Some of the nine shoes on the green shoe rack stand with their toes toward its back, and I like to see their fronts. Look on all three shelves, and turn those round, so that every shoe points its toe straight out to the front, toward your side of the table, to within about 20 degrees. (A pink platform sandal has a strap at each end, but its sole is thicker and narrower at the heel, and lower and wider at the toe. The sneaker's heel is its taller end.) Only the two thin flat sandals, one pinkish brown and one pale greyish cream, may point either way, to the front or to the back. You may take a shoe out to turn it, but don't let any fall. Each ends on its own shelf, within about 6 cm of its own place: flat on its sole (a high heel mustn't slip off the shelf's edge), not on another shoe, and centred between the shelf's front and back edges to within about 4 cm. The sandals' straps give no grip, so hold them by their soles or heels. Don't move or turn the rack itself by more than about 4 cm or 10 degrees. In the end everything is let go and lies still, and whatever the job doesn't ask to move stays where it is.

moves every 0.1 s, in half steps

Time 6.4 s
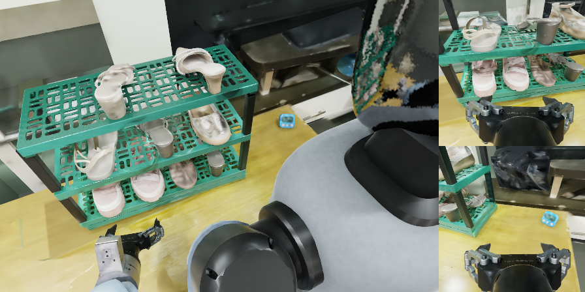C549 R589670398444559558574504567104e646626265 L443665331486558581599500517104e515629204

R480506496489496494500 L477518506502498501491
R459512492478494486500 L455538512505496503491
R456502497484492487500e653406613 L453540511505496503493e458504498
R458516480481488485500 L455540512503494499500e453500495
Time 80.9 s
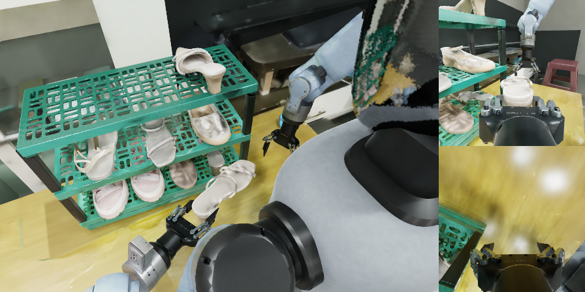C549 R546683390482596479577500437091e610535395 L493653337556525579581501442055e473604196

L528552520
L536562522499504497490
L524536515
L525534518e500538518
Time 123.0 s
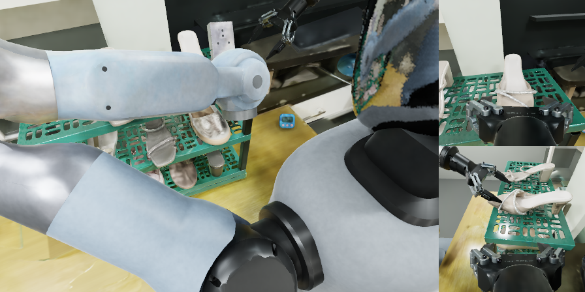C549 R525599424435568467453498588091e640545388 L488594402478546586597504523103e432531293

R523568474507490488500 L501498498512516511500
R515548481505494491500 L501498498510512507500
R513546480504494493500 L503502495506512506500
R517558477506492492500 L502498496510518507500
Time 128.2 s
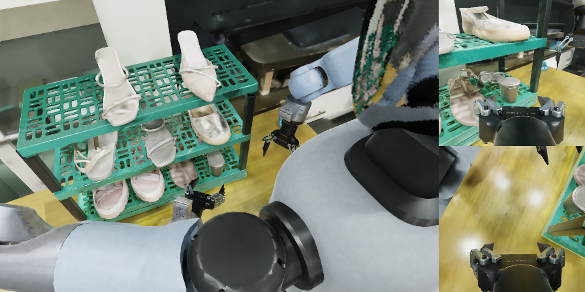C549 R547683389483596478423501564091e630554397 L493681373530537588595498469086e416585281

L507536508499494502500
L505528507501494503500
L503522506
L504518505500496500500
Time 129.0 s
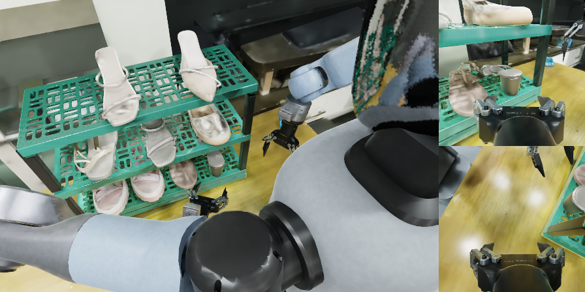C549 R547683389483596478423501564091e630554397 L494688375524538589597499474086e419593291

L502512505499496502500
L497508505
L501504503
hold
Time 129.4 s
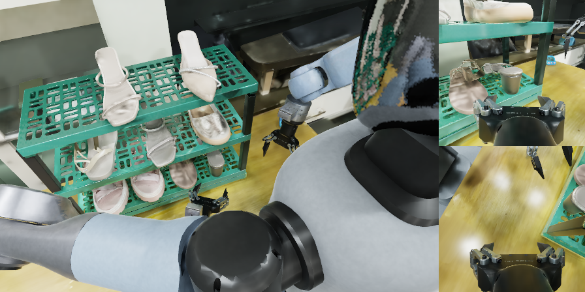C549 R547683389483596478423501564091e630554397 L494690375522538590597500476086e419594293

hold
hold
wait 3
L500496530497490501500
L498492560495480502500
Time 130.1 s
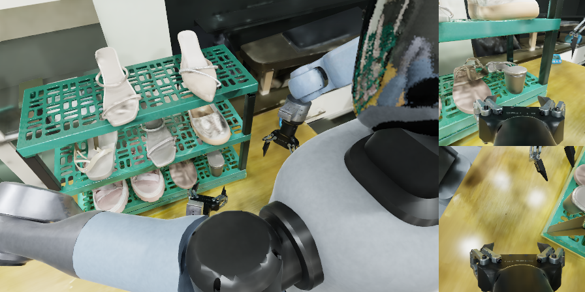C549 R547683389483596478423501564091e630554397 L493690379516540590598501482086e421595296

L509484555497484501500
L509490555497482501500e524508565
L506498562494474499500e536514585
L511490551498484499500
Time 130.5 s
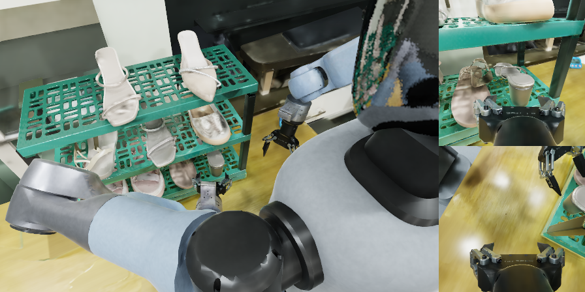C549 R547683389483596478423501564091e630554397 L493690389503544590600500496086e425597308

L506494548500482500500
L499508554499472502500
L512502541500482500500e541516560
L506508531501482498500e541514556
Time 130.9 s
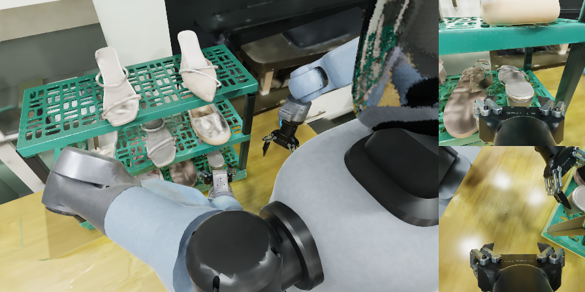C549 R547683389483596478423501564091e630554397 L495690398491545589599500510086e432602318

L493510535502476501500
L501508532503482499500
L501508523501486498500
L495512518501484498500
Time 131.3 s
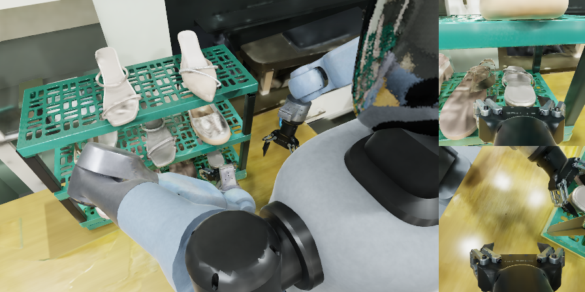C549 R547683389483596478423501564091e630554397 L494692404477544587597500525086e439606325

L501504512501490498460e522506523
L498504504500498500460e510494515
L498498504501500503460
L497498501502500501460
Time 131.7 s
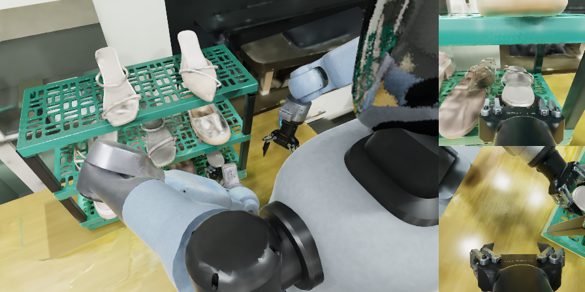C549 R547683389483596478423501564091e630554397 L494693405475544586596500528057e441607328

L497498501500500500460
L497498501500500500460
L497478501
L497458501
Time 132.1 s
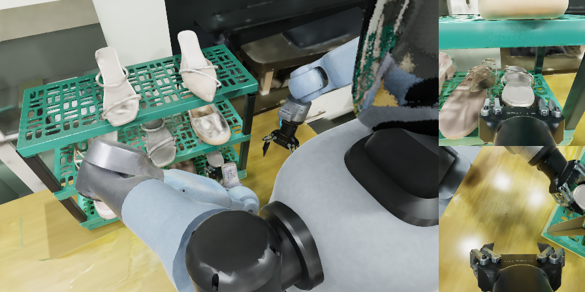C549 R547683389483596478423501564091e630554397 L493691405475544586596501528057e441606328

L501464503
L503484504
hold
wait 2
R500500500503486504500 L496488473502510501490
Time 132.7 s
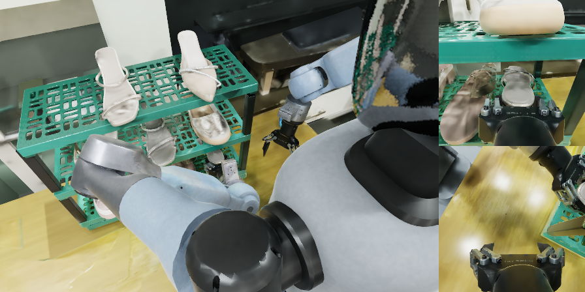C549 R547683390482596478421500562091e630554397 L494687404476544587596500526057e439603327

R500500500505472507500 L491476445503520504490
R502500496503478504500 L491486450499516502490
R503500495505462507500 L497488451499516502490
R501502498511438513500 L500484441503522504490
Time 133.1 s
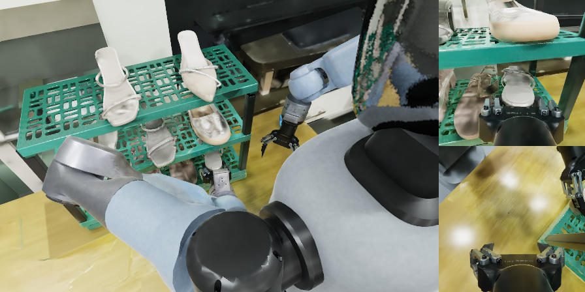C549 R546683390482596478408491538091e629553397 L492684394487542590599502513057e432598320

R504502497513432514500 L493490424503522504490e453482427
R502500496507460508500 L497496451501514503490e468496445
R502500496505460507500 L500502448499512502490
R501502498510440512500 L511496438502518501490
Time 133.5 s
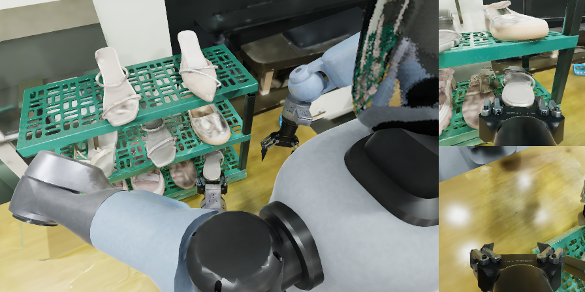C549 R546683390483596478402482499091e628552397 L492682383497540592600505501057e426595309

R502500501512434516500e506508501 L501500421499518502490
R502500501507462508500e509510500 L501500451499510502490
R500502496505460507500 L507502454499510502490e484498458
R502502496510440512500 L516500440503518504490e483498448
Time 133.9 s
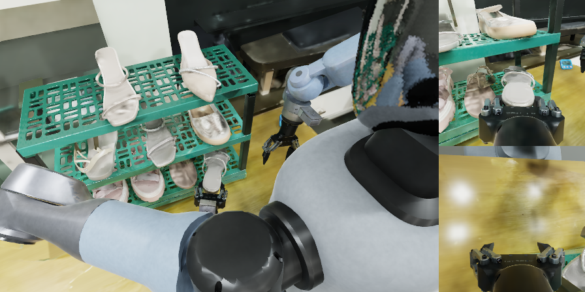C549 R547683390483596479412476460091e629553397 L493681372506539592599507491057e422593301

R501500498510432515500 L511510420498518504490
R501500498506460510500 L507508449497510501490
R499502497506462510500 L515508456497512501490
R501502498510442512500e493492501 L527508444499520502490
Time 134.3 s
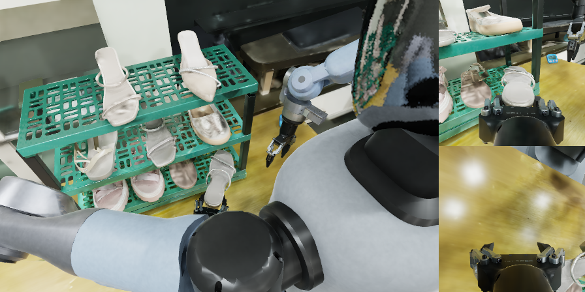C549 R546683390482596479436473428091e631555397 L496683360515539591598508480057e419592294

R501500494510432515500e486486501 L527518428496520503490
R505500498508460506500 L515512456496512503490
R506502497507454508500 L529518468495516502490
R504502497512426516500e481480501 L549522467496526500490
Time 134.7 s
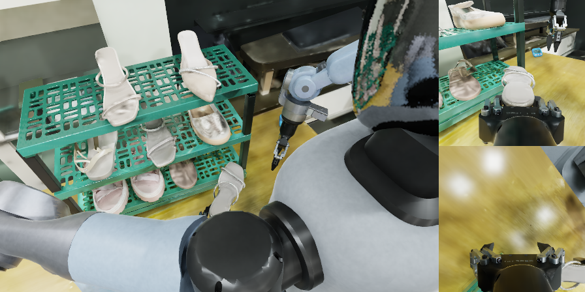C549 R546683391483596480467475409091e630554397 L500686352524542588595509470057e419591292

R503502495509434514500e468462501 L547522471496524500490
R506500501512438511500 L540528501496522500490
R504502505515430515500 L549536524496526500490
R504500497511436513500e462462498 L546532533498524499490
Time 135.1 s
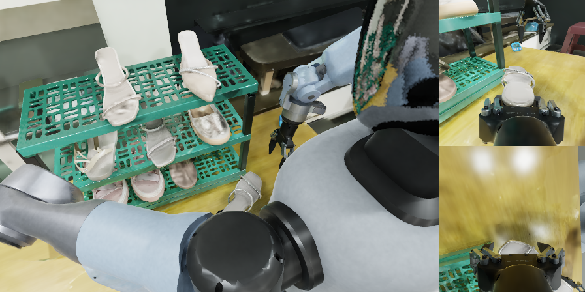C549 R546683390482596479526484405091e624547397 L511693351541546579587507451057e422592301

R504500497511438513500e461462497 L537534542498520495490
R506500501514432512500 L533538549497520494490
R505502498511432513500 L531540557498520495490e518512534
R504502497505462507500 L518520539502512496490e504514505
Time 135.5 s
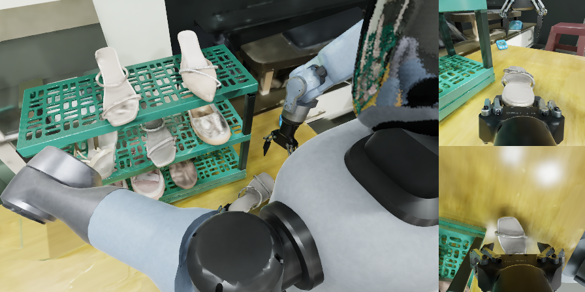C549 R546683389482596479567496425091e618542397 L518700360553546572580502440057e426594311

R504502502504476505500 L509530530502508496490
R503500504508468506500 L515546524499510493490
R482510483510480498500 L509542521500506496490
R463520460511496492500 L502532508e503530490
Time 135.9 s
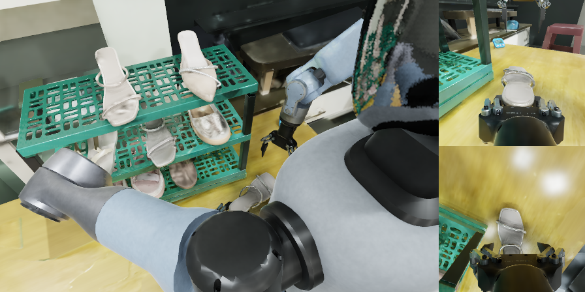C549 R543684388484597483577501436091e613541397 L520708364557544569577500436057e428598313

R459518453508498493500 L503522499e498524483
R463520455506498492500 L503510499500500500525
R458520460509500491500 L502500501500500500525
R462518457508498493500 L502498501500500500522
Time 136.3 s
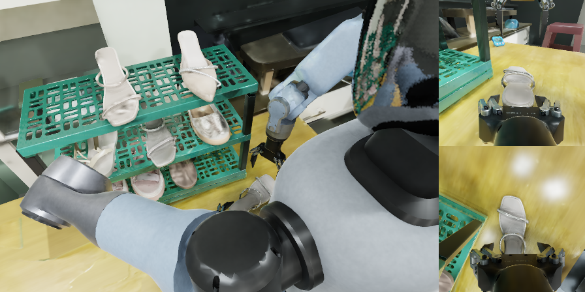C549 R535688380490599489577501436091e600543400 L520709364557544569577500436078e428601312

R478512473 L501500498500500500507
R482510479502500496500
R482512483505500496500
R477510483506500497500
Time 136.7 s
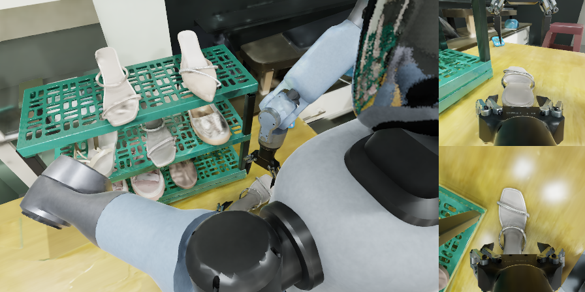C549 R532689376492599491578500437091e592545400 L520709364557544569577500436081e428601312

R484508487e461500497
R486508488503500499500e466498496
R492506494
R492506494502500496500
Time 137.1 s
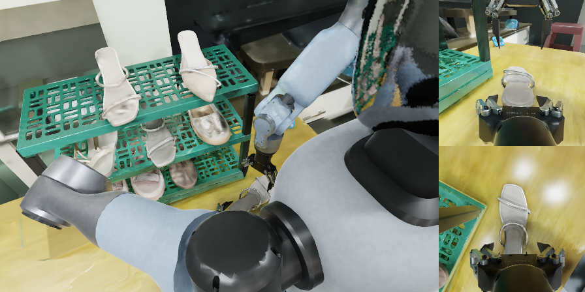C549 R529691373494600493577501437091e586545400 L520709364557544569577500436081e428601312

R492506494
R489506494504500497500
R491504495
R493502496
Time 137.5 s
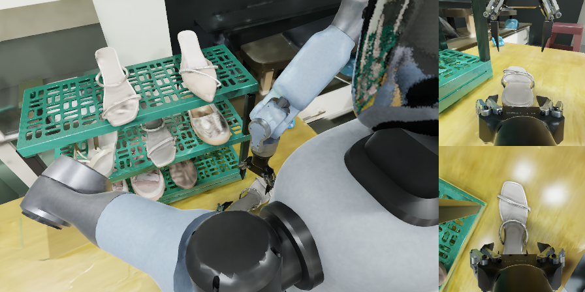C549 R527691371495600495578500437091e582546400 L520709364557544569577500436081e428601311

R497502501
R498502504
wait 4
R493516492505500496500 L483496477
R486532484511500492500 L463490455
R484532478508500493500 L458494455
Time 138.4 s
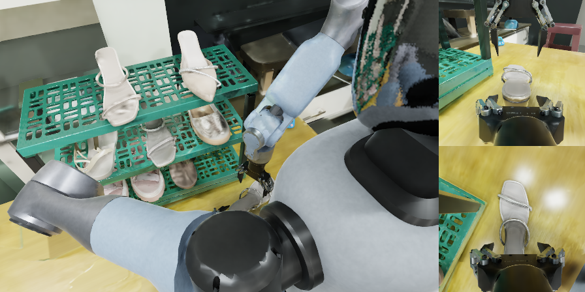C549 R525695370499600500577501436091e576550400 L515708358557544569577500436081e425599306

R492534489 L462490457e474482443
R496540500e471524498 L458486451e471478430
R502540501e474522498 L455490453
R502538501 L459490453497500501519
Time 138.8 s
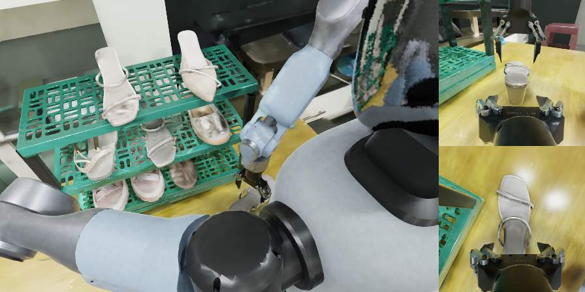C549 R525703369500600501577501436091e570555400 L507706348557544569577500436084e420595295

R502540501 L457488450496500503519
R502538501 L457488452495500504513e481468429
R502532501 L457488452e482468418
R499526502 L452486454498498504500
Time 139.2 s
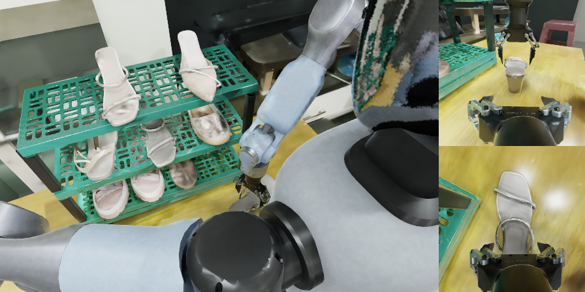C549 R525710369500600500577500436091e568561400 L499704338557547568577500436100e417588281

R499522502 L455490456
R499518502 L462490457496500503500
R500516500 L460490456e500466411
R500510500500498500460e506516506 L472492476e503480431
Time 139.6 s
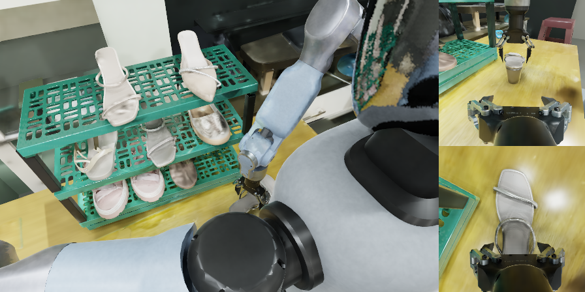C549 R525713369500600501577500437087e567564400 L492702328556549566577499436100e416582268

R502504501500498500460e509510505 L483498498
R502500501500502500460 L496498507
R500498500500502500460
R500500500500500500460
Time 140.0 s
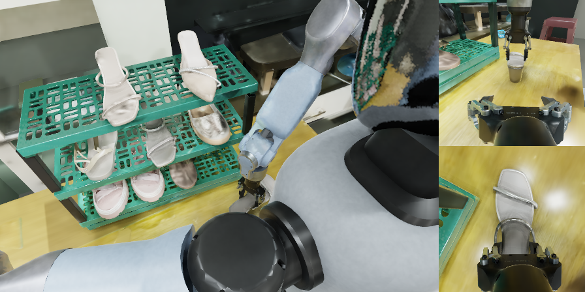C549 R525713369500600501577500436057e568565401 L491702328556549567577499436100e416582266

R500500500500500500460
R500500500500500500460
R500470500
R500440500
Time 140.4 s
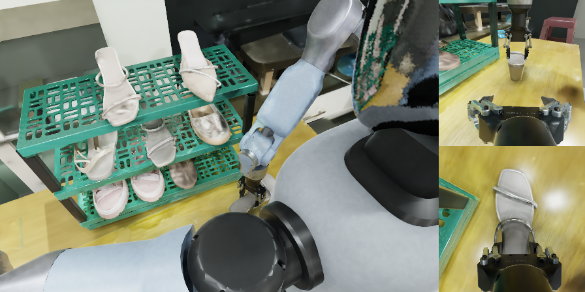C549 R525710369500600501577500436057e570564401 L491702328556549567577500436100e416582265

R497452501500516500490
R501484498500532500490 Le501500480
R502500496500566500490 Le502500479
R500500496499596502490e546548520
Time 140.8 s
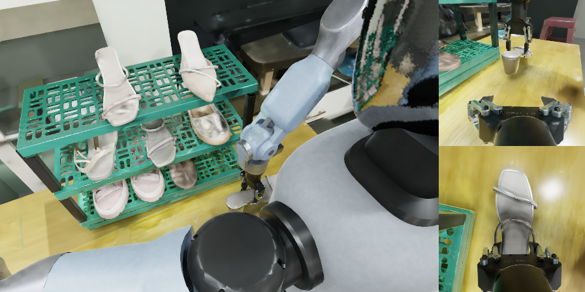C549 R525706370501600501549500413057e578566404 L490702329556549567577500436100e416582263

R497500494499604502490e530532512
R497498501502610501490
R500500500500618500490
R504502502498620499490
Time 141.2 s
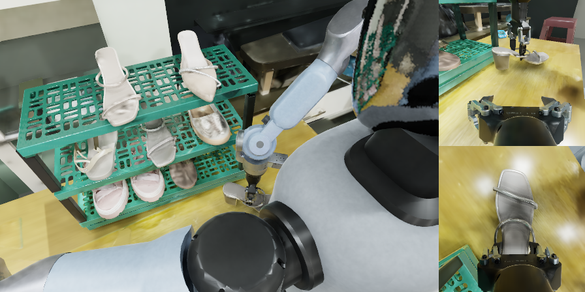C549 R525706369500600500484500401057e583571406 L491702328556549567577500436100e416582263

R502500501500614500490e525528504
R498500504500608500490e525532504 Le501500485
R498500499500606500490 Le501500485
R500500500500606500490
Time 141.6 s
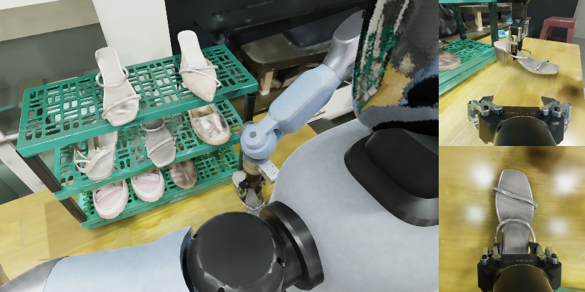C549 R525706370500600500411500455057e590580407 L490702328556549567577500436100e417582262

R499500497500606500490
R499500497498606499490
R499500493497604501490
R499500497499606502490e412382494
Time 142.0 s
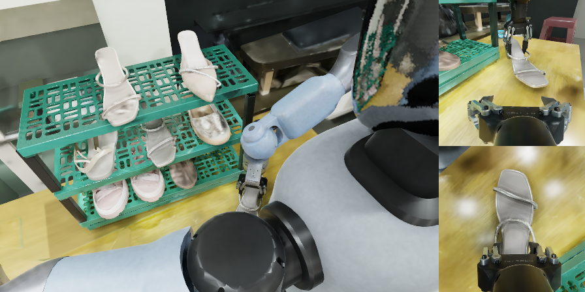C549 R526706370501600500403501523057e597589406 L491702328556549567577500436100e417582262

R497522496499576502490e359338488
R506538531511566497490e356360485
R517544554514558494490e397412481
R517538554514542494490e435456486
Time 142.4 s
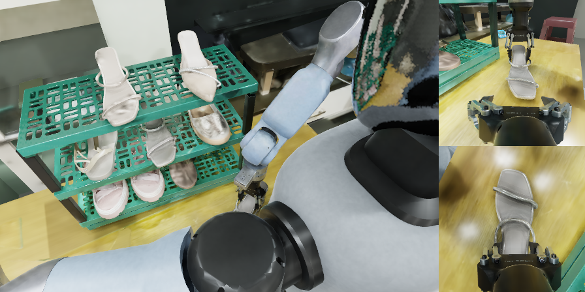C549 R525712366499600497420501560057e579572405 L491702328556549567577500436100e417582261

R511518535509516496528
R502504508503502499528
R498500504502500501525
R499500502500500500509
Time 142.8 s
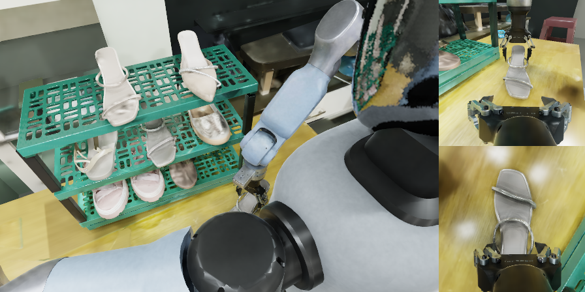C549 R525713369499600499423500563082e576571404 L491702328556549567577500436100e417582261

hold
hold
hold
hold
R504470505493500505500
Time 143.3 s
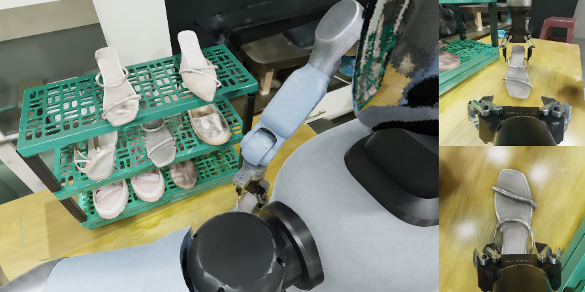C549 R525713369500600499423500563083e576571404 L491702328556549567577500436100e417582261

R509440509487500511500
R511430517486500513500e558418497
R525442520488500510500e552424491
R539452537492500507500
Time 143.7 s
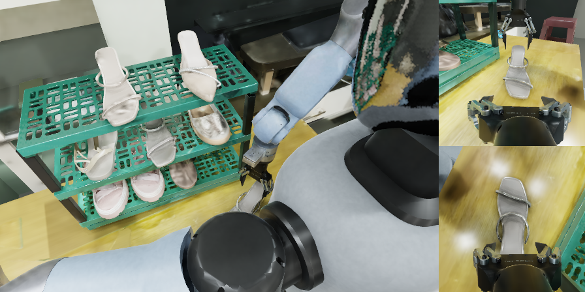C549 R528700373491599489422500563083e588556404 L491702328556549567577500436100e417582261

R546456541492500507500
R530472525
R530474525496500503500
R540466528493500505500e555466486
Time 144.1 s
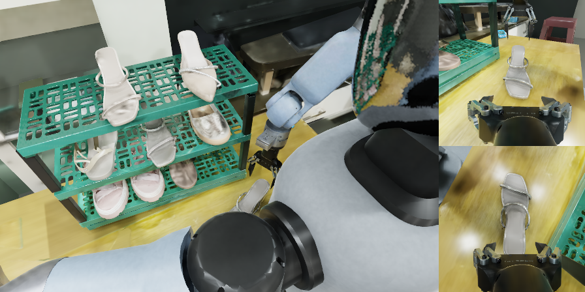C549 R534694377488598485422500563083e599550402 L491702328556549567577500436100e417582261

R542464540494502506500
R531474528
R523480521496500503500
R522480518
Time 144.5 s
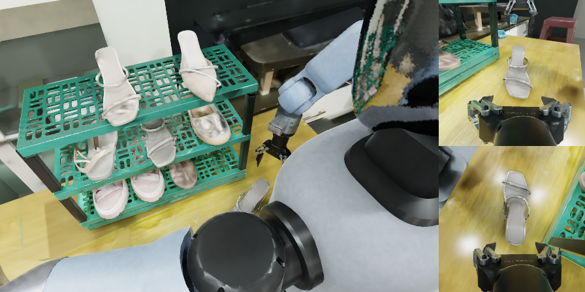C549 R541688384485597481422500563083e610544399 L491702328556549567577500436100e417582261

R522482523497502501500
R516484517496500503500
R512488516
R511492513
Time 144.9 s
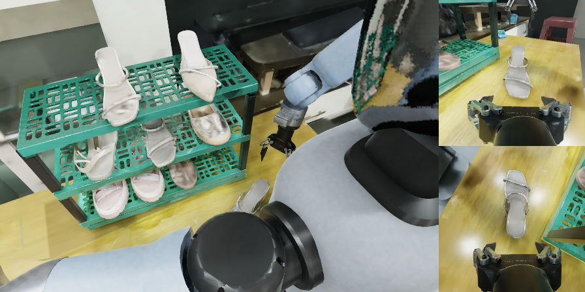C549 R544685387484596479422500563083e614542398 L491702328556549567577500436100e417582261

R509492509e522504496
R510494507499502502500e522504496
R505494507
R507494508
